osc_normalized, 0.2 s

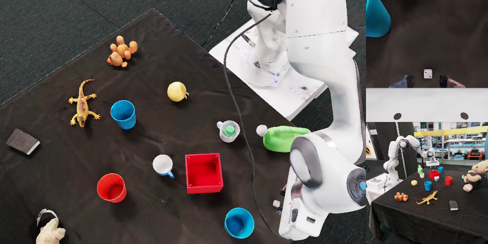R 429 399 56, 11 -19 -97, -88 -48 0, 41. Camera 739 318 851, -30 -33 -89, -74 67 0

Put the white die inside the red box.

[-0.004, 0.001, -0.001, 0.000, 0.000, 0.000, 0.00]
